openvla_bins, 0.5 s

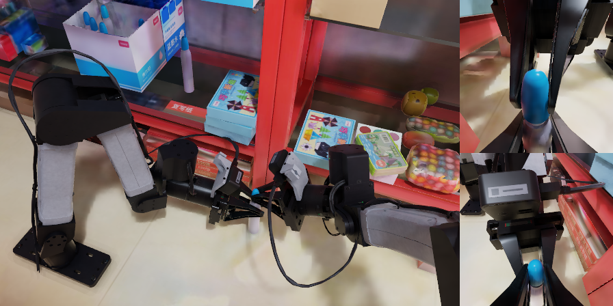R 57 82 742, -86 -3 52, 39 -69 61, 15. L 57 109 774, 96 27 -3, -23 73 -64, 21. Camera 736, 0 -68 -74

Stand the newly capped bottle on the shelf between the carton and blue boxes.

133 142 139 115 142 127 0 129 127 127 128 129 128 0
